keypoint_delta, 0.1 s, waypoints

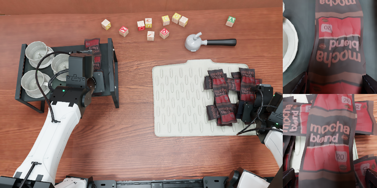R 378 844 271, 5 78 63, 100 -1 -7, 78. L -192 723 337, -6 79 61, 100 1 9, 56. Camera 895, -3 94 35, 100 3 0

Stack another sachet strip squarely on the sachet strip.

R501500500541499497456500504 L500500500517500500482499498
